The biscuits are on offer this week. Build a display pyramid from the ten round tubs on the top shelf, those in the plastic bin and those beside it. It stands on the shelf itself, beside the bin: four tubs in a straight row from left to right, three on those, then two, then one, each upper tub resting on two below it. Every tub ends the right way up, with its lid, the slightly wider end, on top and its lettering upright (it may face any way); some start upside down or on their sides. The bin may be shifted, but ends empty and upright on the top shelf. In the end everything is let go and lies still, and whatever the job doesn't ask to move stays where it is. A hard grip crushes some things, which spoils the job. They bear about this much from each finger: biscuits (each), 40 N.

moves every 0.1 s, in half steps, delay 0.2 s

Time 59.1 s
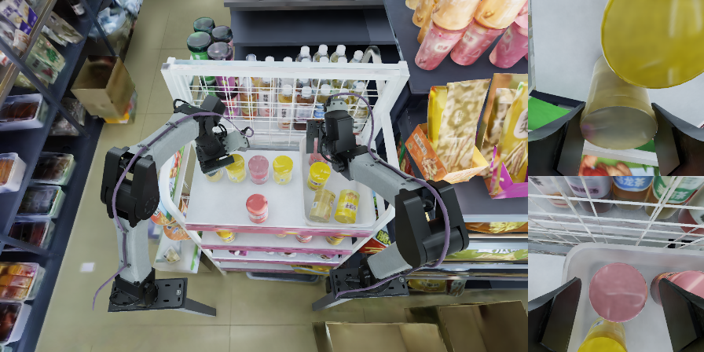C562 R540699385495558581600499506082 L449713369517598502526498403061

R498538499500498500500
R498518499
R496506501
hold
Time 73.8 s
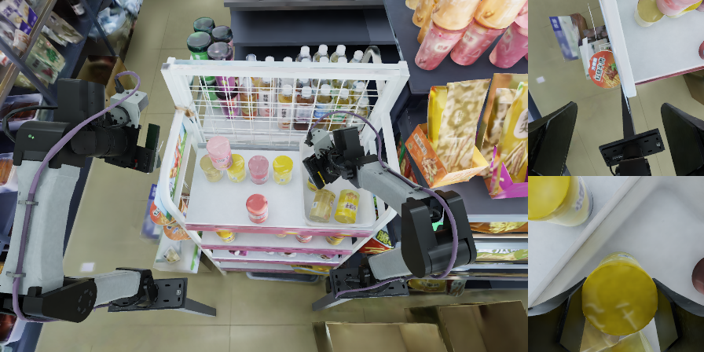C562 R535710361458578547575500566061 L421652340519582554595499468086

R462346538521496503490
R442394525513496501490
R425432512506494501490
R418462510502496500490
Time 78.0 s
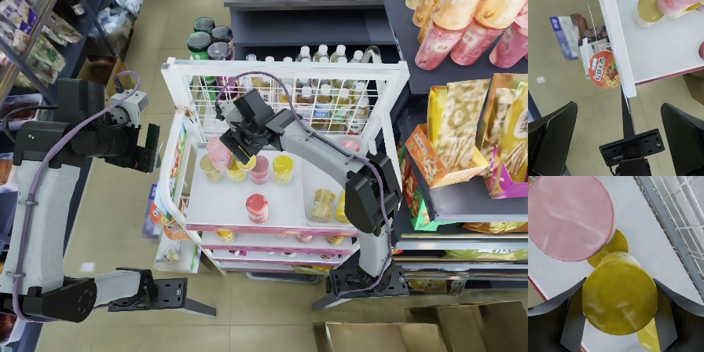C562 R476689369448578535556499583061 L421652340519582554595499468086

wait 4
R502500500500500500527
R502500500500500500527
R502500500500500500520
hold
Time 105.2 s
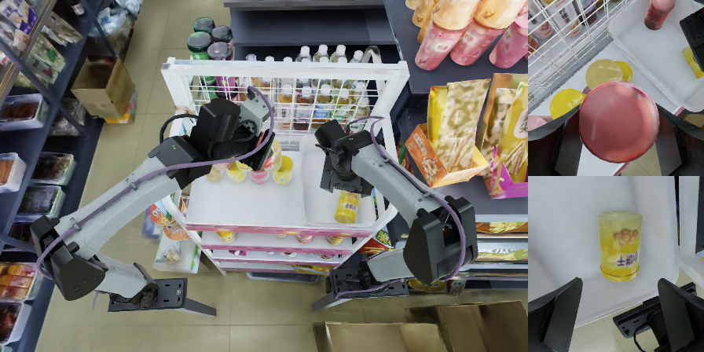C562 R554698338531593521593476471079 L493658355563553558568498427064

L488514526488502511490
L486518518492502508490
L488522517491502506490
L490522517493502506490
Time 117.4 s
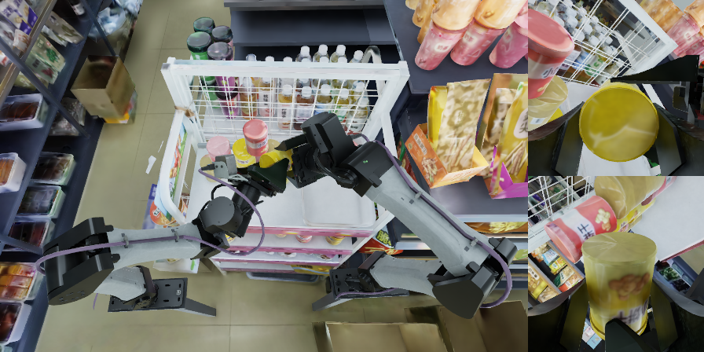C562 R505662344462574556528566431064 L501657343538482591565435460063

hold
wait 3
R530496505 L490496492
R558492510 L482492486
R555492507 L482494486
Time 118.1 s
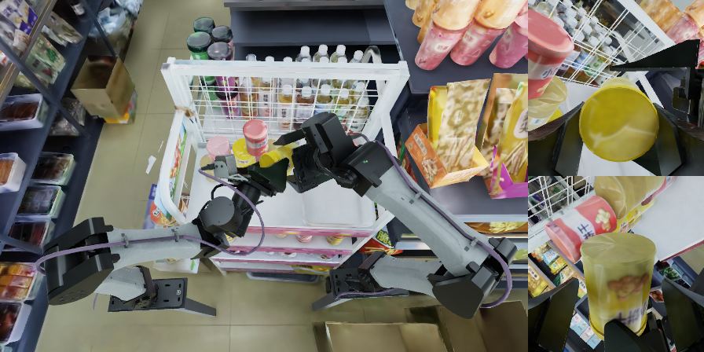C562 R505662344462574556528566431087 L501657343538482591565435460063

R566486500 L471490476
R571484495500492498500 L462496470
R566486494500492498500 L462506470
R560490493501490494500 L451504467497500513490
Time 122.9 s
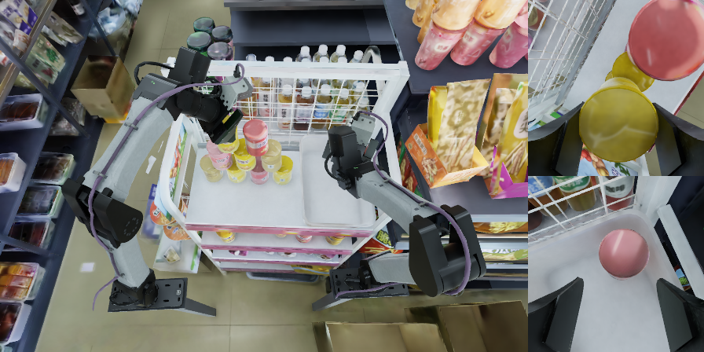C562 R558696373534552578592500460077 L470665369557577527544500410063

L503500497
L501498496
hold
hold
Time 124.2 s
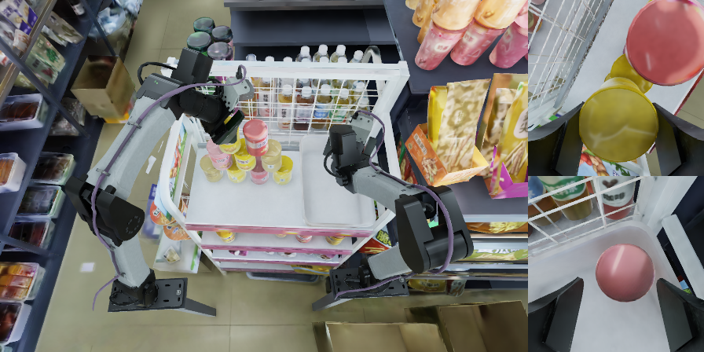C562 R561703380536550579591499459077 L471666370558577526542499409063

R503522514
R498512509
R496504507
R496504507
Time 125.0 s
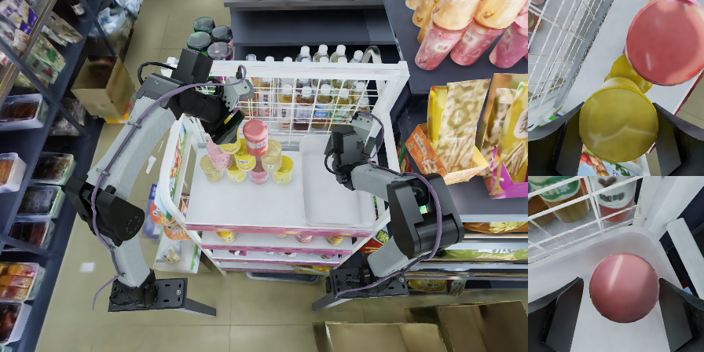C562 R563707383536551579591499459077 L471666370558577526542499409063

R499502502499500502486 L500500498500500500518
R499498502500500502486
R497498503500500502486
R497498503500500502486
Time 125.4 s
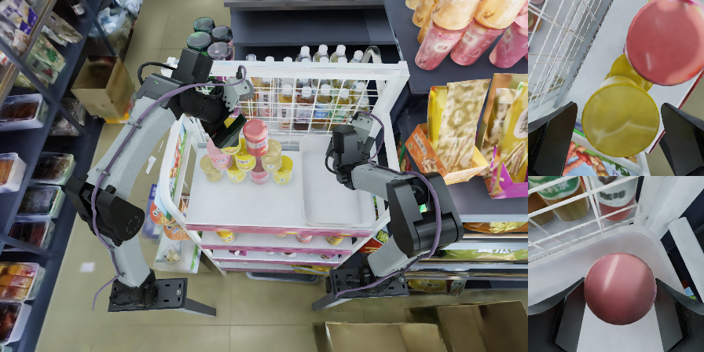C562 R563708383535551578592499460065 L471666370558577525542499409086

R497498503500500502493
R499498502500500500493
R491472488502498500493 L498482499500498500500
R482448476504494499490 L495468497
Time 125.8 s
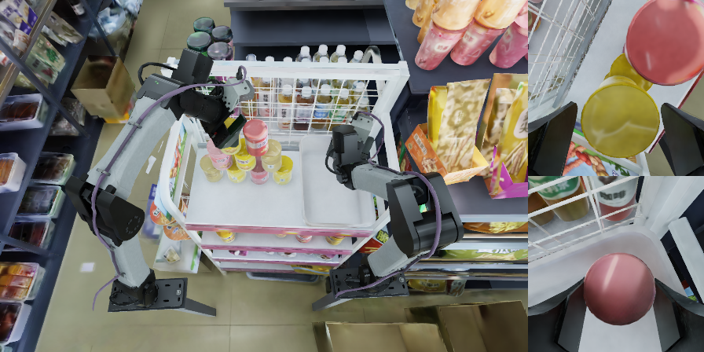C562 R563708383535551578592499460064 L471667369558578525542498409086

R472426462506490501490 L493458496502494500500
R464408453510486500490 L493456498502492500500
R462408447512484499490 L488466495499488502500
R465424441507482496490 L485464491497484503500
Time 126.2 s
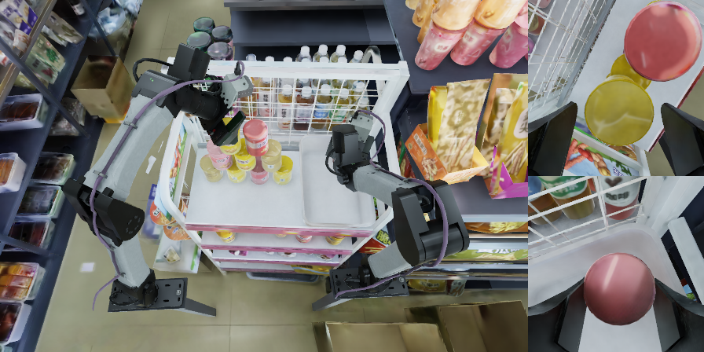C562 R560702381532550580593501463064 L470662369559576527542500409086

R468438436505482495490 L482464492497482505500
R467446432502480493490 L478466493497478505500
R478466444500486492490 L479478497498482507500
R478464446500486492490 L476482496498480507500
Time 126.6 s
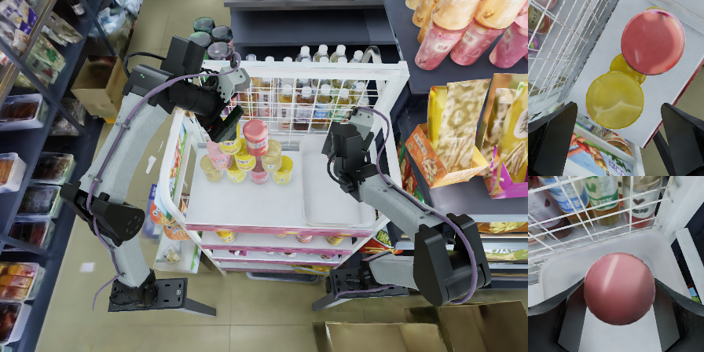C562 R553688375522543587596506473063 L470655367559575530546500411086

R474462445501484489490 L476480494498478507500
R467446440504480491490 L473472492499476506500
R480450453506486492490 L476472496501478504500
R481446455506488492490 L471470493501478504500
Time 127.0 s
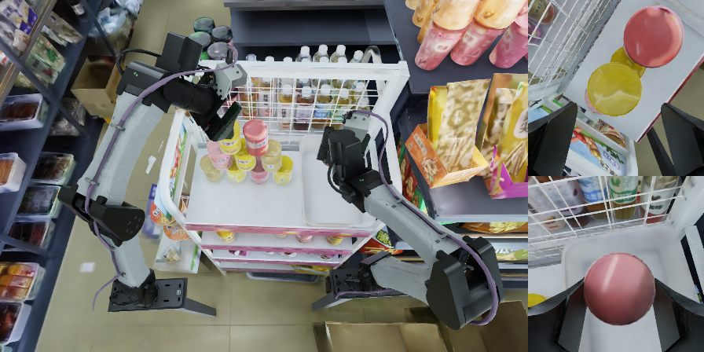C562 R546682368513542590598505483063 L468653366555577532551499414086

R473438457509486494490 L467468490501476504500
R461422450513482495490 L462460489503474503500
R478430462514490497490 L467464490505478503500
R481430464513492495490 L462466489505478503500
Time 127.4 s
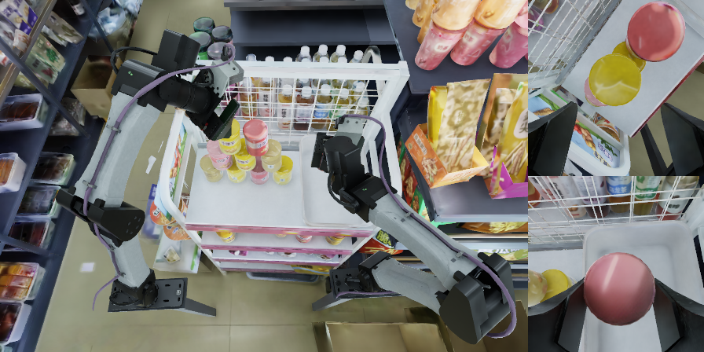C562 R539676362503541591600504495063 L466650365552578535558498418086

R476434463511490493490 L456470488505476505500
R464426455511484493490 L452474487503474505500
R481434465511490495490 L458484490501478506500
R482436467511492495490 L452494489499476504500
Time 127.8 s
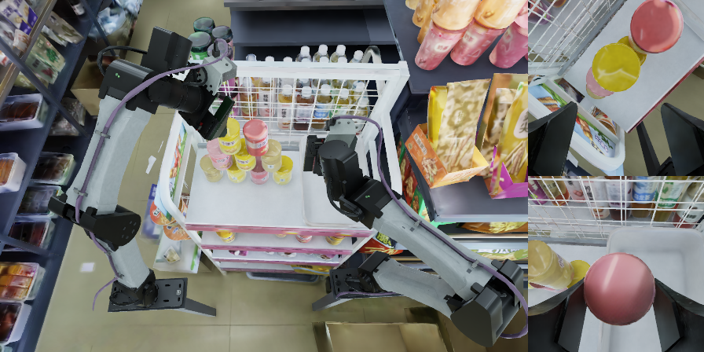C562 R531668357493537593600504506063 L463646362550577540563500422086

R475438467509490494490 L444502491497474505500
R460430463509484496490 L436504491498472507500
R475442473509490496490 L448494498503476505500
R472452478507492494490 L450496498503478503500
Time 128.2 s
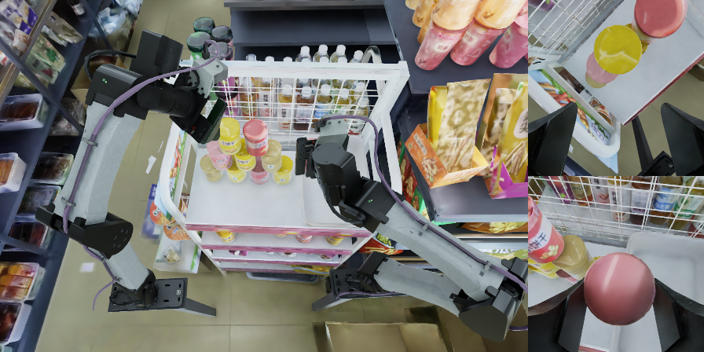C562 R523660352483534592599503517063 L458645358547578542568499427086

R466458478506490490490 L448500496503476503500
R451446475506484490490 L440502498503474503500
R469452481507490494490 L452496506507478502500
R468450487505490495490 L455494509509478502500
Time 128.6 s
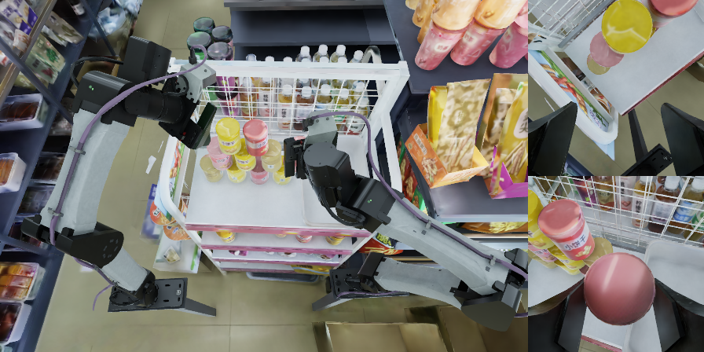C562 R514653348474533591596502527063 L452646354543580543573498432086

R460452487504488493490 L452496508509476502500
R443446487502482491490 L446500505509474502500
R459458485502486493490 L455496511509478502500
R459460494501482494490 L455494511509478502500
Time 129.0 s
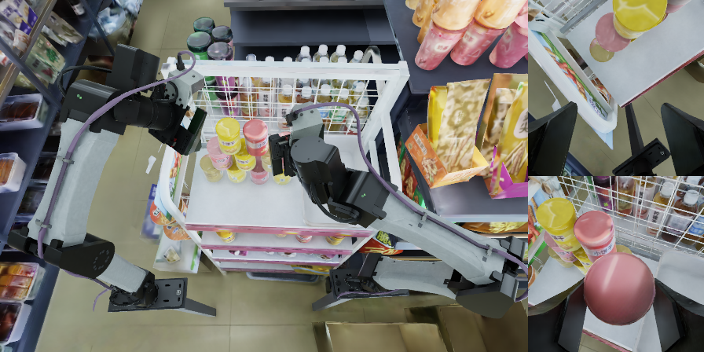C562 R505646347467532589594501534063 L447647351539580545577498437086

R451460500500478492490 L453496510509476504500
R434452506498474490490 L445504503507472504500
R453464503498478492490 L455498509507478504500
R458472514496476491490 L455496509509476502500
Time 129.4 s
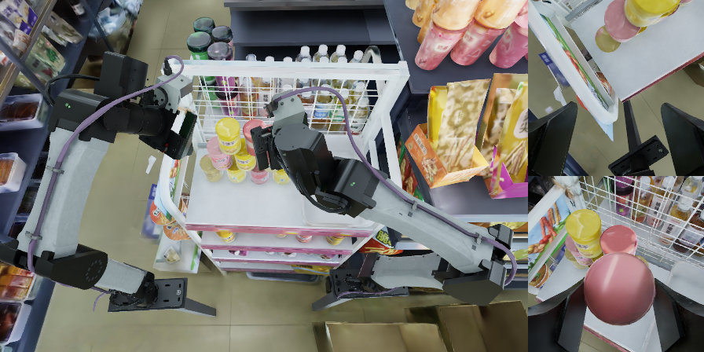C562 R495639347460533586591499542063 L441648348536581547581498442086

R461476526493474489490 L450500508507476502500
R450470541493472489490 L445506501505474503500
R450482549491468488490 L442504498505474503500
R454494548488466486490 L442502498505474503500
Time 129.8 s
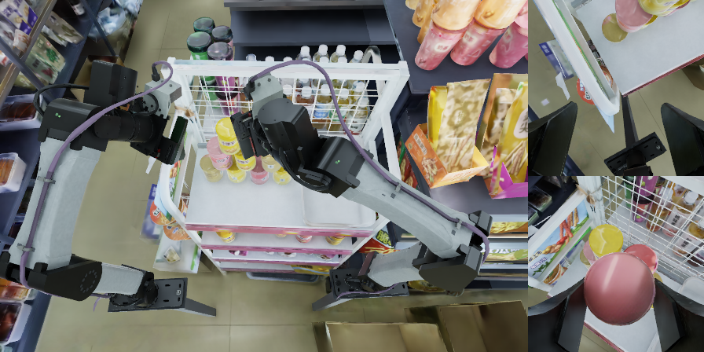C562 R486634352452537580585499552063 L436649345532581549586497448086

R464498546486468487490 L446504499505474503500
R475502525489472488490 L458502506505478505500
R484512512491476490490 L463502507503482505500
R493520506494480491490 L463502509503482505500
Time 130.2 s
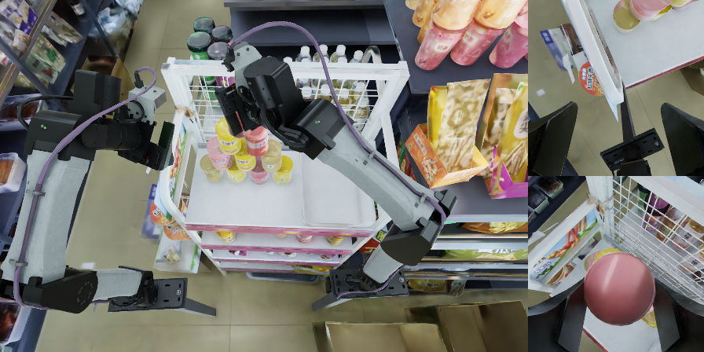C562 R478633363444543571578499562063 L430651342528582550590497456086

R497520511494486493490 L461504508503482503500
R497516513497488495490 L464502505503484503500
R497510511499490496490 L467500508505484503500
R498504509500492498490 L473498509505486505500
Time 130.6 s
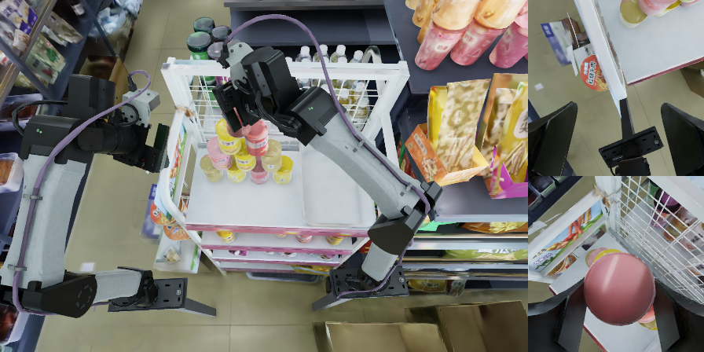C562 R476637366441549564573499568063 L427652340525582551592497460086

R500498508501492498490 L473500509503488503500
R500498510502494500490 L474500511503488503500
R500500510501494498490 L471500509503486503500
R500500508501494498490 L477500508503488503500
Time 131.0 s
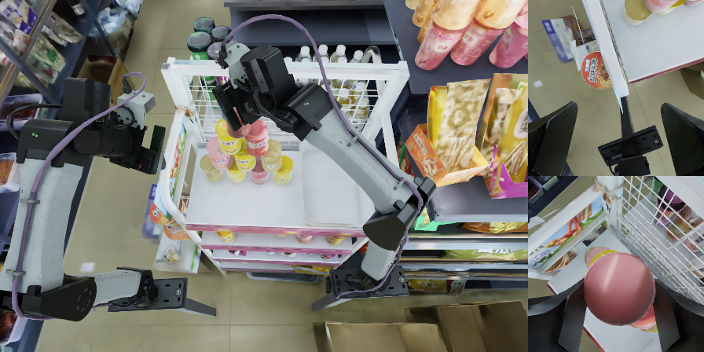C562 R476640368440552561571500570063 L425652340524583551593497462086

R499498506 L480498509503490503500
L482498509503490503500
L482498511503490503500
L482498511503492503500
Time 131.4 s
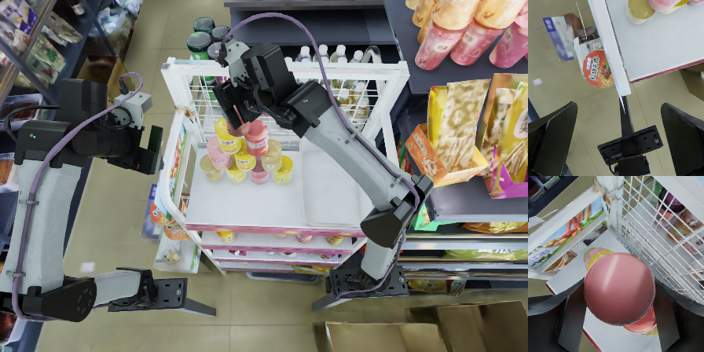C562 R475640369439552560570500571063 L424653339523583551593496464086

R502496500 L482498511503492503500
R502496500 L486498510503492503500
L490498509503494503500
L494498508
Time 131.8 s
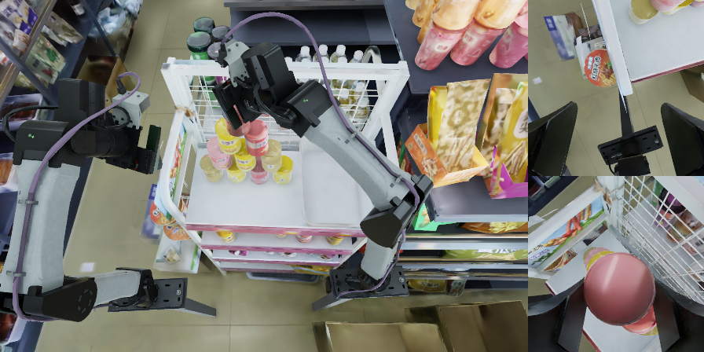C562 R475640369439552559569499572063 L422653339522583552594497466086

L498498507
L499498506
L501500504
hold
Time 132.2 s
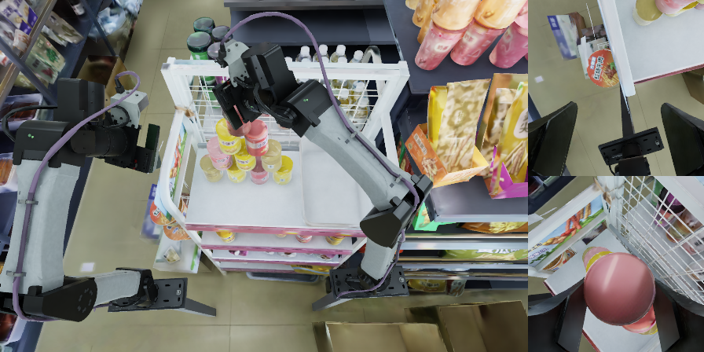C562 R475640369439552559569499572063 L422652340520582553595498467086

hold
hold
hold
R506500501
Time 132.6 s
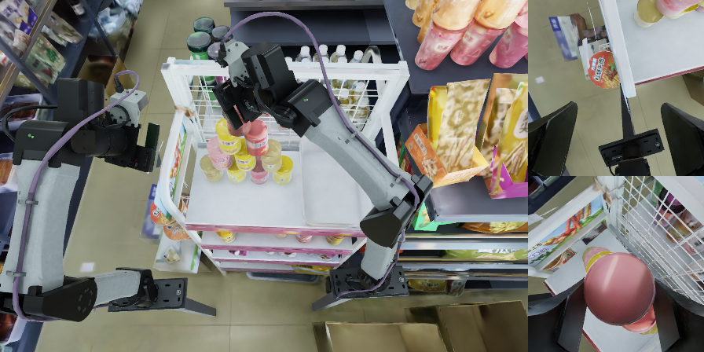C562 R475640369439552559569499572063 L421652341520582554595498468086

R510500500504500501490
R510500500
R507500496
R509500494
R509500494
R509500494
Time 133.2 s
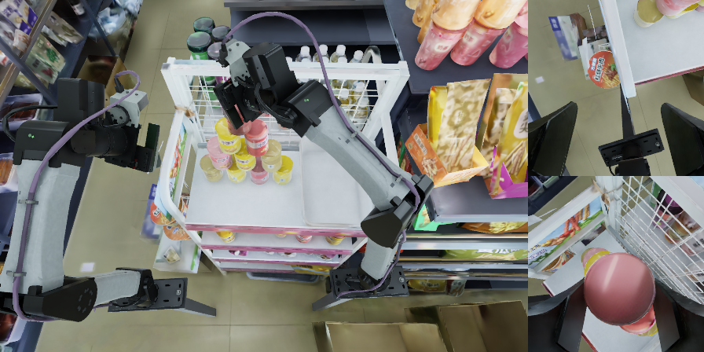C562 R476640370439551560569499572063 L421652340520582553595498468086

R509500494
R507500494
R505498497
R504500499
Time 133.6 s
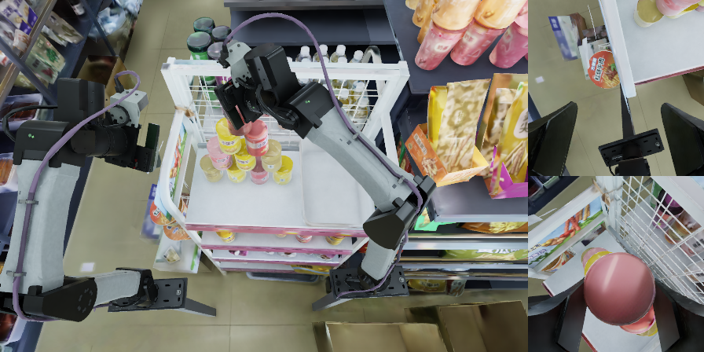C562 R476640370438551560569498572063 L421652340520582553595498468086

R504500499
hold
hold
hold
hold
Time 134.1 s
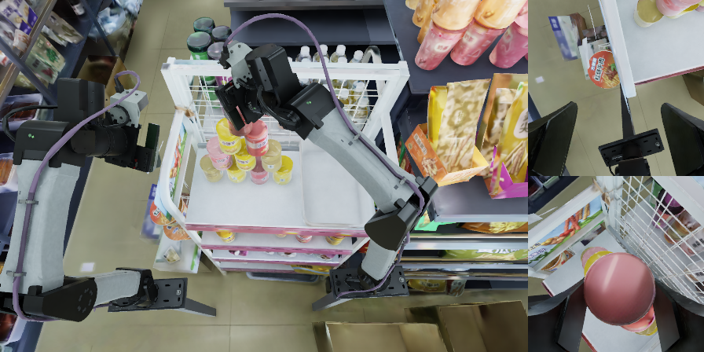C562 R476640369438551560569498573063 L421652340520582553595498468086

R502500500500502500525
R502500500500502500525
R502498500500502500518
R500494500
R500494500
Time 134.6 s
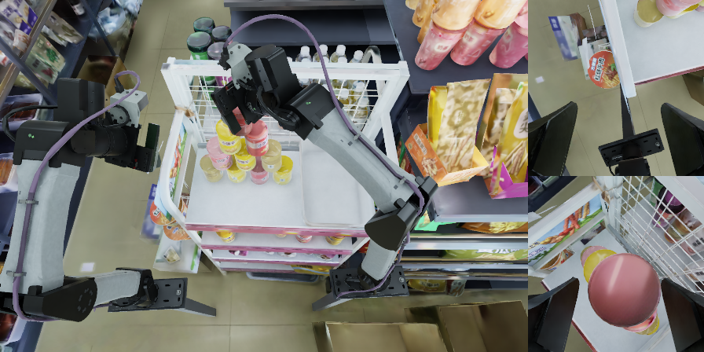C562 R477641369438551560569498573087 L421652340520582553595498468086

R500494500
R503470495
R506448492
R522428472
R533442459
R549498447489500490500
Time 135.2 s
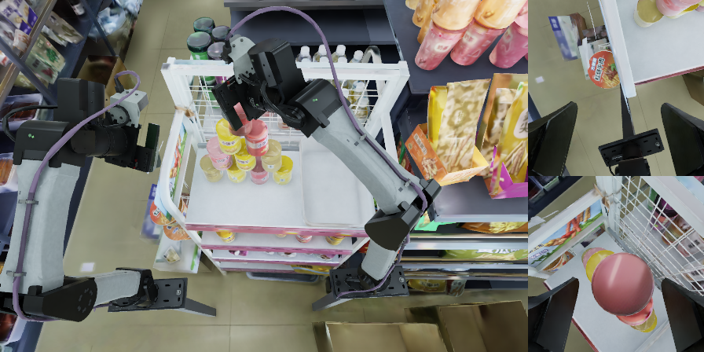C562 R478632368437547562569497572087 L421652340520582553595498468086

R561516440487500491500
R565514439492500494500
R543508456
R528516471
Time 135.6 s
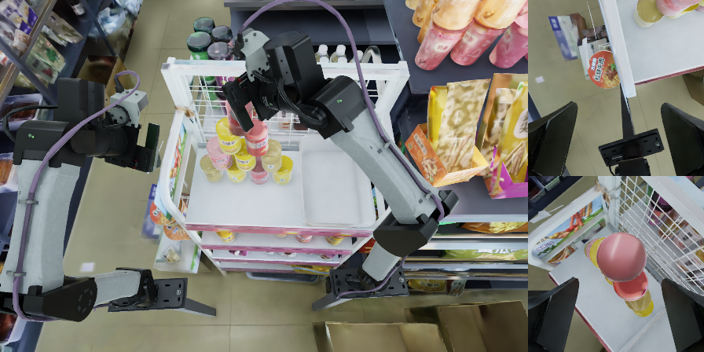C562 R486628361438549561569497572087 L421652340520582553595498468086

R518530481495498497500
R515538484495498497500
R511522487
R508506490
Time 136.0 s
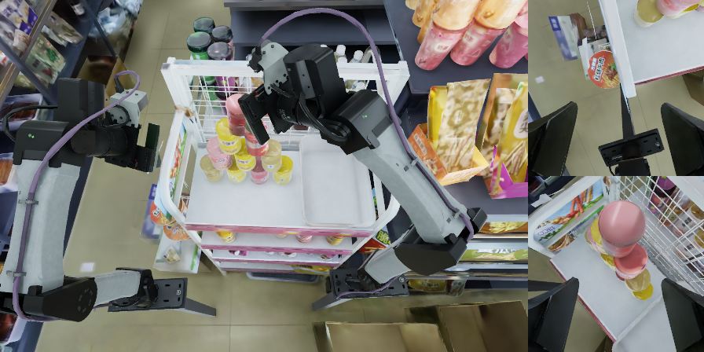C562 R493630354439551560569497572087 L421652340520582553595498468086

R503496495503500505500
R501496498503500505500
R500502500
R500508498
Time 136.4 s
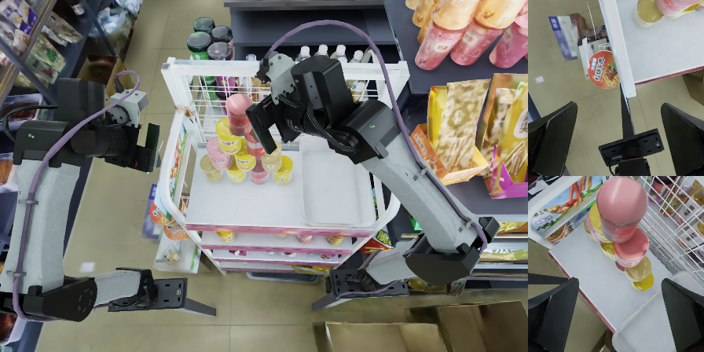C562 R496632351440552560569497572087 L421652340520582553595498468086

R498504500
R495500503
R489498507
R488498509
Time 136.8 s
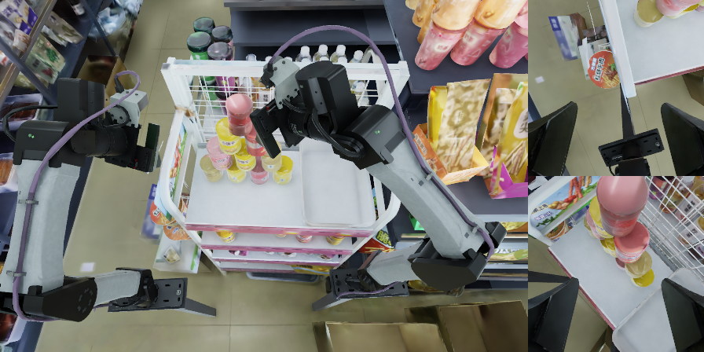C562 R498633349440553560569497572087 L421652340520582553595498468086

R488498509
R488500509
R490500509
R491502506
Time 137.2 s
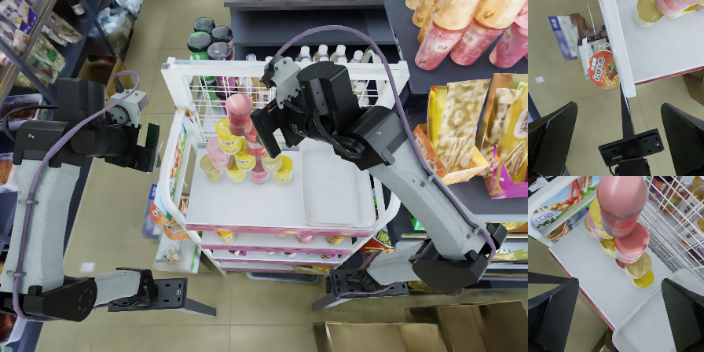C562 R498632349439552560569497572087 L421652340520582553595498468086

R495502505
R495504503
R497506503
R496508501
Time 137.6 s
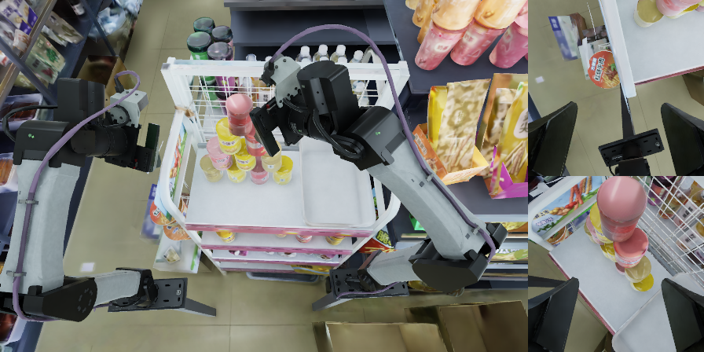C562 R497632350439550561569497572087 L421652340520582553595498468086

R496508501
R496508501
R498506500
R498506500
R498504500
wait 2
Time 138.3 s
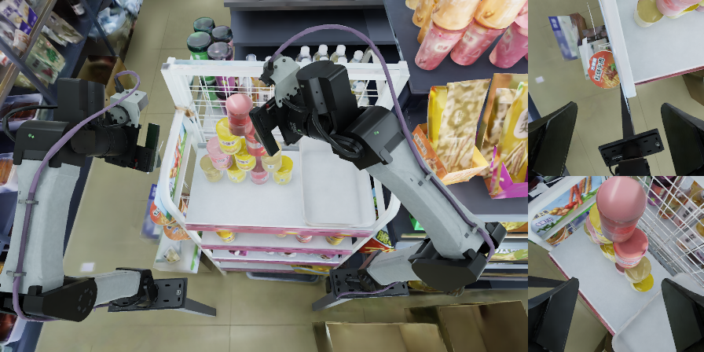C562 R497632350439550561569497572087 L421652340520582553595498468086

hold
hold
hold
hold
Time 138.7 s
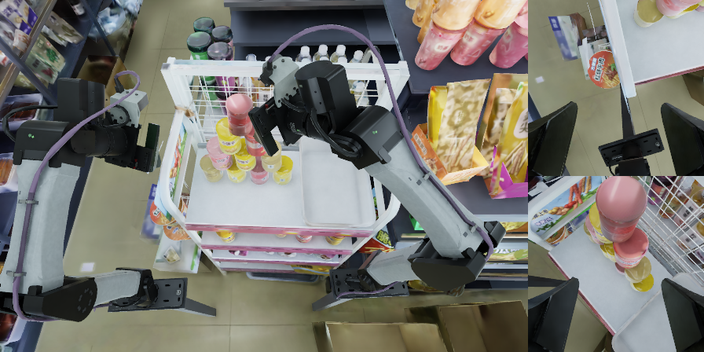C562 R497632350439551561569497572087 L421652340520582553595498468086

hold
hold
hold
hold
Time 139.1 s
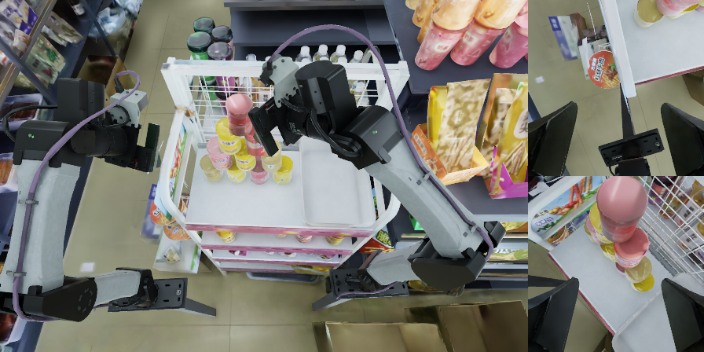C562 R497632350439551561569497572087 L421652340520582553595498468086

hold
hold
hold
hold
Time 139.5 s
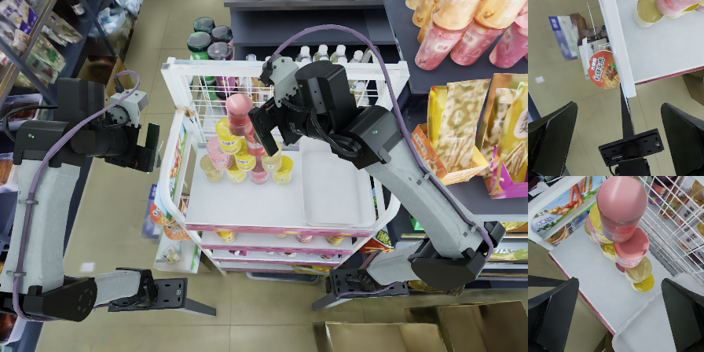C562 R497632350439551561569498572087 L421652340520582553595498468086

hold
hold
hold
hold
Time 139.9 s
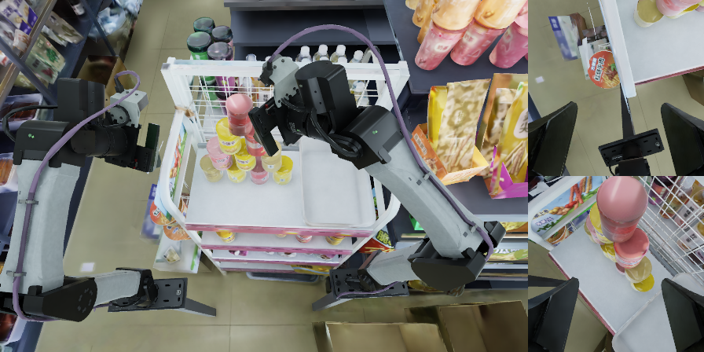C562 R497632350439551561569498572087 L421652340520582553595498468086

done
